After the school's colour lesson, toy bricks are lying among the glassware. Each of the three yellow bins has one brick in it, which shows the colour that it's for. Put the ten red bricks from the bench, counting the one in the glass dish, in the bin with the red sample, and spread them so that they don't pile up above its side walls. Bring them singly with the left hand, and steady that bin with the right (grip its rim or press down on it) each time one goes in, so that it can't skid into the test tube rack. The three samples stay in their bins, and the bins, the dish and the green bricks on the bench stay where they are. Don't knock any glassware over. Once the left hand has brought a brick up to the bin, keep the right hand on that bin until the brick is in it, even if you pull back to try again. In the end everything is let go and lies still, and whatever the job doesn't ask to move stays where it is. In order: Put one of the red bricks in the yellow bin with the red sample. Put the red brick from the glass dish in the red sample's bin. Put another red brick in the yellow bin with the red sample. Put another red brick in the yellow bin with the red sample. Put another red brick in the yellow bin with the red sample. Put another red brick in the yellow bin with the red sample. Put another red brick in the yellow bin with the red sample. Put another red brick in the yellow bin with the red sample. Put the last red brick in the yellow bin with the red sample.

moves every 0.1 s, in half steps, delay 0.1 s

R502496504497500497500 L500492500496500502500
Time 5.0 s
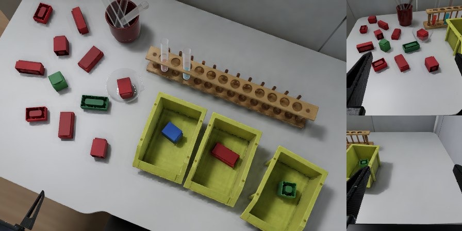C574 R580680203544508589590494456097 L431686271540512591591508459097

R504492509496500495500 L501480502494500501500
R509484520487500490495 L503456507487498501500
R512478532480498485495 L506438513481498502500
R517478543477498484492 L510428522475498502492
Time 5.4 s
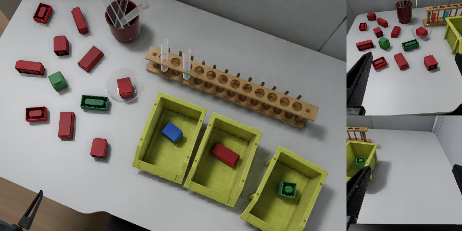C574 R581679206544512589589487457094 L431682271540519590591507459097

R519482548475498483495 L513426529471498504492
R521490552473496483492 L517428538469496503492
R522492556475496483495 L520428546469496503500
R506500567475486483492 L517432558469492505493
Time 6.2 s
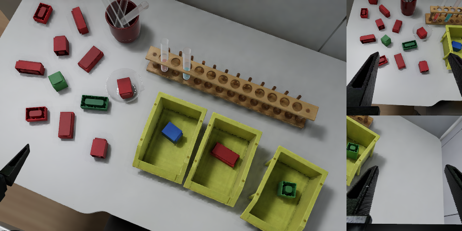C574 R581678229531531590587452486076 L435656286530551581594497467080

R434536584478460479495 L503470595470480502500
R426546579480460478492 L501486602470480502494
R423552573481462478495 L502498604471482504500
R415562566482462475492 L502518608469482505495
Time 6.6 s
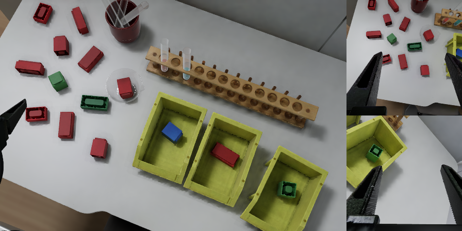C574 R568685245512540591578440516066 L435650301520565573598494479072

R413566560484464474495 L501530611471484504500
R411574550484464474483 L502548613470484502495
R410578544484464474485 L500560614469486503500
R412584533486466473491 L499578612469486505487
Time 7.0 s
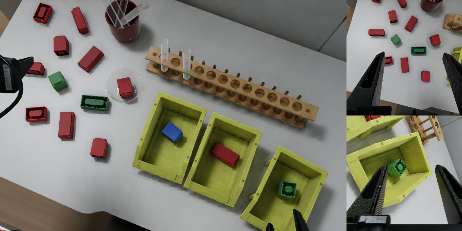C574 R552698256498549587559430541051 L436654319512578562599493490067

R415588526488466473500 L497592613471486504489
R426582515489470476500 L496608605469488505494
R439574510493476479500 L494618601469488503500
R456554504495482485500 L491632594469488503500
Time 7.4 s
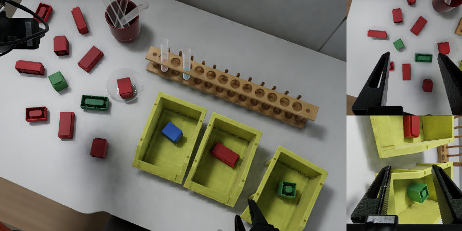C574 R538714260489557581535426557046 L436668338506588548600494499055

R467542504497486488500 L490642587469490505500
R481524502499492494500 L488652573469490505500
R486512504 L487656565471490504500
R494504501 L486644548475490502500
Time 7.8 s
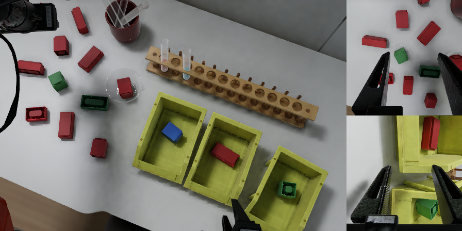C574 R532721261486560579526425561046 L434692352502595532600497505055

L486628537479492503500
L489598525484494503500
L491574519488494503500
R498496501 L494548511494496501500
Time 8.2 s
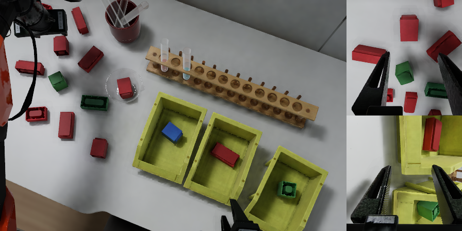C574 R532722261486560579525425561046 L432712358499598519600499509055

L495530509
L497510508
L498502505
L500498504
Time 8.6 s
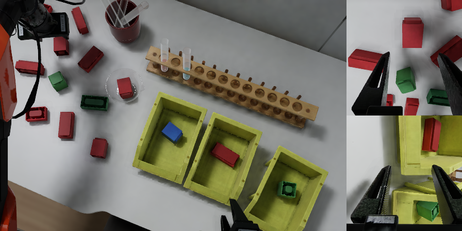C574 R532721261486559579525425561046 L432717358498599516599500510055

L500498504
L501498506
L501498506
L500498504
hold
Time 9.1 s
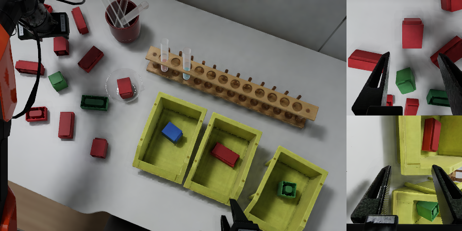C574 R532721261486559579525425561046 L432717358498599517599500510055

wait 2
R498510514 L499520507
R496520526 L499538512
R496516521 L500536504
R498514516 L499538498
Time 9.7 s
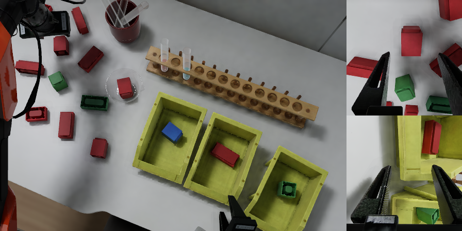C574 R531723263487559579525425561046 L432720361498598519599499511055

R497510517 L500536500
R497510517500498500500 L500534500
R499508512 L501526497
R500506509 L501522497
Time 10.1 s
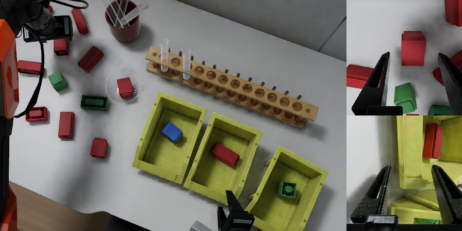C574 R530725266486559580525424561046 L432725361498598518599500511055

R500506509 L502520499
R500506509 L501520497
R500506509 L499520498
R501504506 L499520498
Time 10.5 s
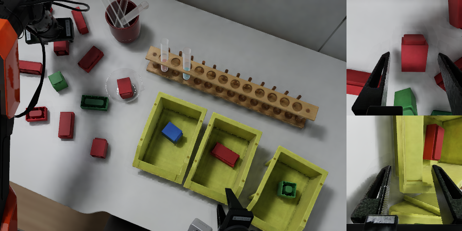C574 R530726267486559580525424560046 L431728362498598518599500511055

R500502504 L501520497
R501502502500500500468 L500514496498500501464
R501500502500500500468 L500508496498500501464
R501502502500500500480 L501504497498502501477
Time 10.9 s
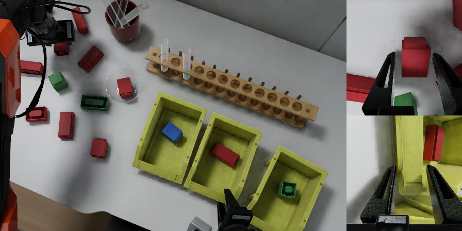C574 R530726267486559580525424560031 L431731362498598518599500511037

R501500502500500500488 L501502497498502501489
R500500500500500500488 L501502497498500501490
R500500500500500500488 L501504497498500501490
hold
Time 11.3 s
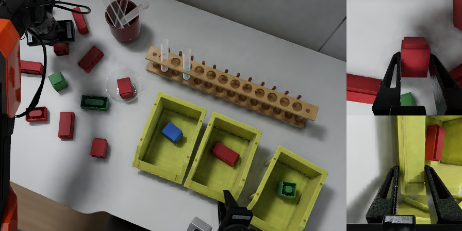C574 R530726267486559580525424560027 L431731362498598518599500511031

hold
hold
hold
L501482502503500501490
L501462502
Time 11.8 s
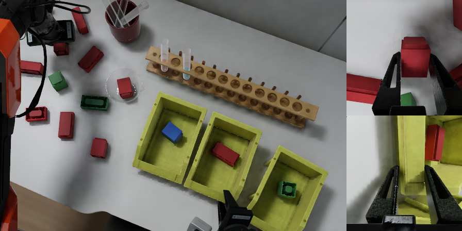C574 R530726267486559580525424560027 L431731362498598518599500511031

L499420498506504499490
L499382498513508499490
L493366470516526497490
L490368443516542497490
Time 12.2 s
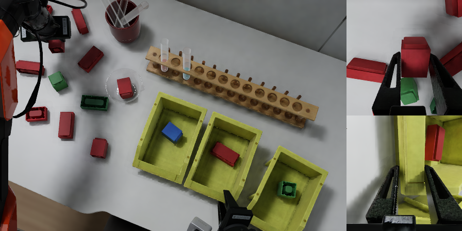C574 R530726267486559580525424560027 L431719359499598518600500505031

L509388411511548500490
L534400400509552500490
L570422392508558499490
L590436392505560498490
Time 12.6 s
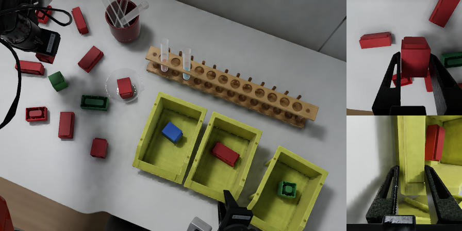C574 R530726267486559580525424560027 L434704343505598520596501471031

L607454396505562498490
L614464402504562498490
L623476406504564498490
L627484411502564499490
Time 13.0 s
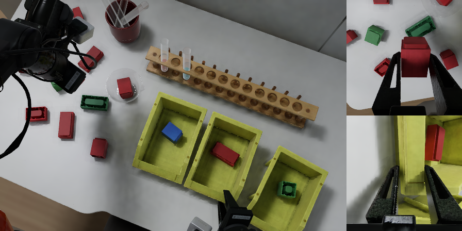C574 R530726267486559580525424560027 L453698324513598517576501436031

L632490413502564499490
L634492417504566498490
L635496420504566498490
L637500424504564498490
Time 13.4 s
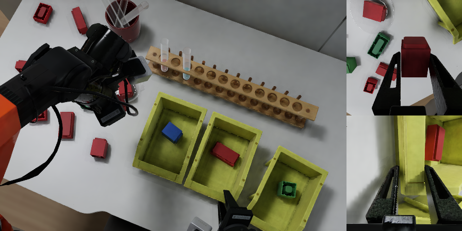C574 R530726267486559580525424560027 L476697309519598511543502410031

L638508426504564498490
L640514427504564498490
L638524432502564499490
L637530435502562499490
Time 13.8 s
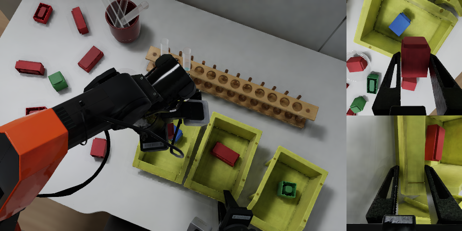C574 R530726267486559580525424560027 L502697296523597505502504400031

L613536450501550502490
L592540461499540503490
L563538479498528501490
L543536490500520500490
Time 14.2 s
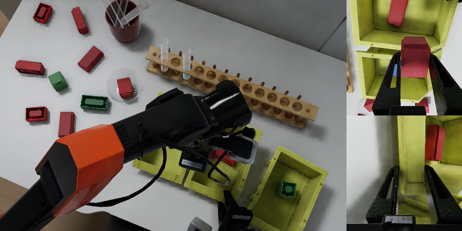C574 R530726267486559580525424560027 L521702287523597498470506405031

L523526497501510502490
L513512501500506500490
L506502499
hold
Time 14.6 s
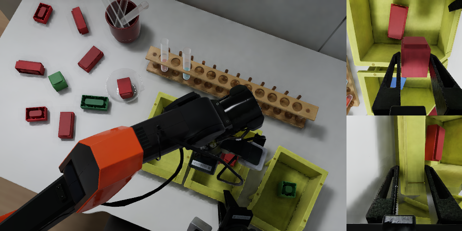C574 R530726267486559580525424560027 L525707287522598496463505407031

L502496499
L502494499
L503494501
L503492501
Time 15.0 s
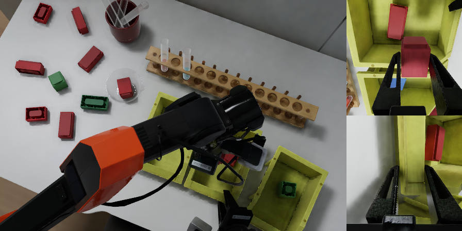C574 R530726267486559580525424560027 L525707286521598496463505407031

L502494499
L502496499
hold
hold
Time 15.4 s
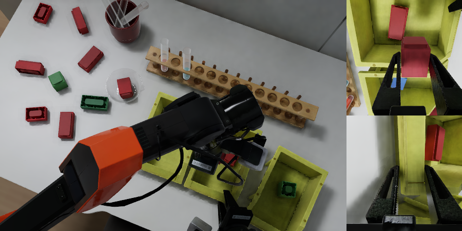C574 R530726267486559580525424560027 L525706286522597496463505407031

hold
L497510499
L497520497499502503490
L494538496
L497550499498500505490
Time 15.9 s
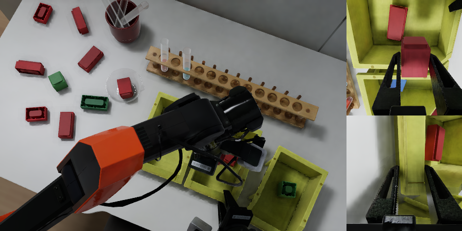C574 R530726267486559580525424560027 L525709286522597496462505408031

L494560496497500508490
L496558495497500508490
L496548495496500506490
L498540496
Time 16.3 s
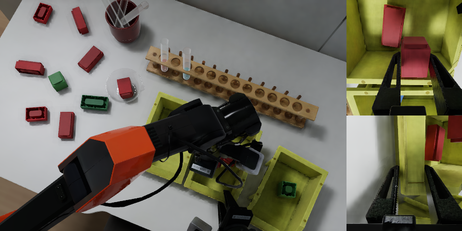C574 R530726267486559580525424560027 L525718286519598495462503408031

L498534496498500505490
L498530496
L499528498
L499524498
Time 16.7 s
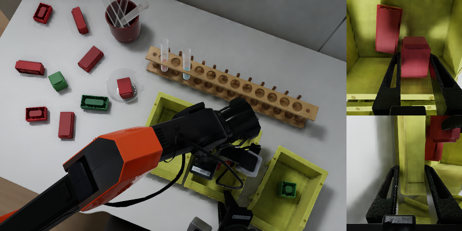C574 R530726267486559580525424560027 L525723285517598494462501408031

L497522499
L497514499
L498510505
L499508512
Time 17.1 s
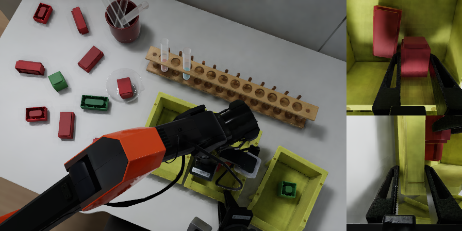C574 R530726267486559580525424560027 L525726285517598493461500408031

L498508510
L499506507501498502514
L497504503501498502507
L499504503
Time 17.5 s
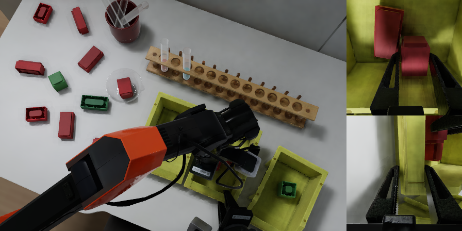C574 R530726267486559580525424560027 L525727286517598493461501408036

L499504503
hold
hold
hold
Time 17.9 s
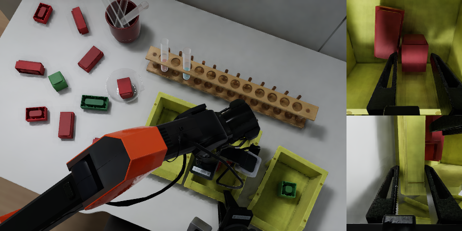C574 R530726267486559580525424560027 L525727286517598493461501408037

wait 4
L499486498
L497474499
L502438499
L504408500
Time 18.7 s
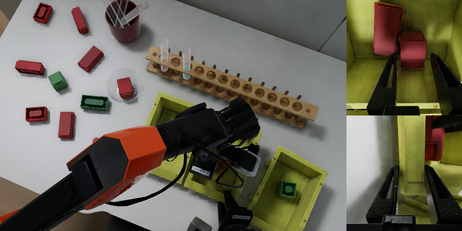C574 R530726267486559580525424561027 L524724286515599493462499408037

L495390504505486491500
L480394504506472489500
L452426515503454492500
L437448530504440489500
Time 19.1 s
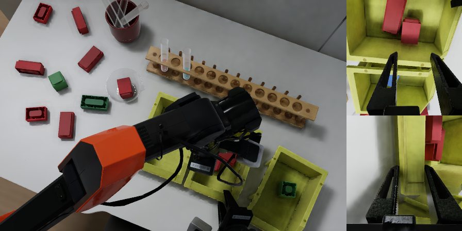C574 R530726267486559580525424561027 L522708287518598497476501403037

L422476546504432494500
L418490547501432497500
L423496549501430497509
L425502553503430497509
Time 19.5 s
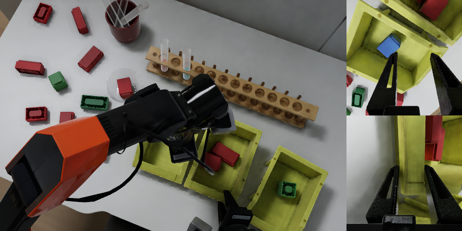C574 R530726267486559580525424561027 L508705295520598507523502403039

L426506555503430497506
L427506556501430497500
L429508558501430497500
L430510559502430499500
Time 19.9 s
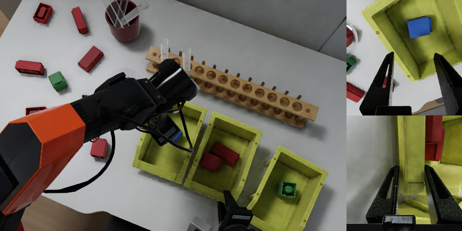C574 R530726267486559580525424561027 L495707305515597517568502426046

L433514560502430499500
L433516562503430497500
L439516564503430497500
L439518564502430499500
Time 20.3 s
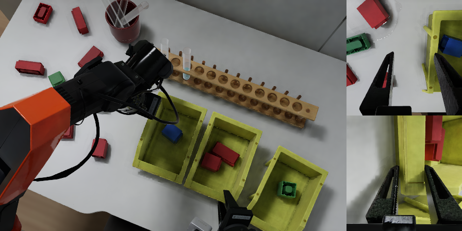C574 R530726267486559580525424561027 L483709317507597524595501468046

L452520559502440499500
L462522552500450500500
L478522538500462500500
L490522531500472500500
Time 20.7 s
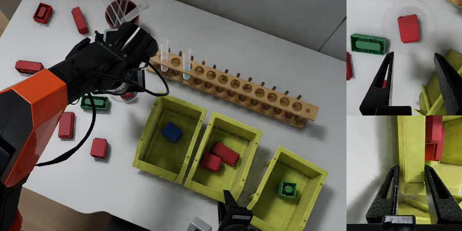C574 R530726267486559580525424561027 L474712328498596526600500509046

L499518518498484501500
L504512509498492501500
L502508504
L501504502
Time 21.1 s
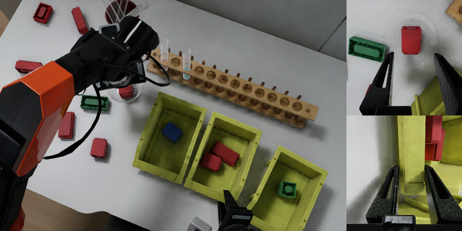C574 R530726267486559580525424561027 L473715331495597526598500520046

hold
hold
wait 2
L499510498
L499518498
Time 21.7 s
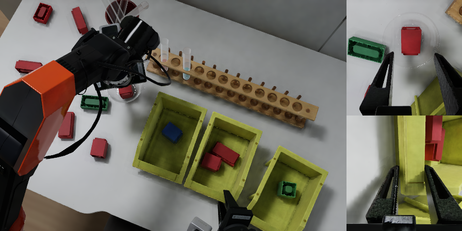C574 R530726267486559580525424561027 L474715331495597526598500520046

L497526499
L497528499
L498538501
L498548501
